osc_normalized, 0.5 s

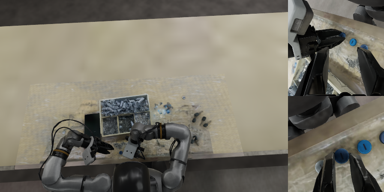R 136 21 20, -45 18 -87, 43 90 -3, 16. L 144 121 103, -31 -79 -53, -39 61 -68, 31. Camera 76 -38 951, 35 -1 -94, -7 -100 -1

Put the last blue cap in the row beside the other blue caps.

[0.000, -0.002, 0.000, -0.009, 0.007, -0.002, 0.97, -0.001, -0.001, 0.001, -0.003, 0.001, 0.001, 0.23]
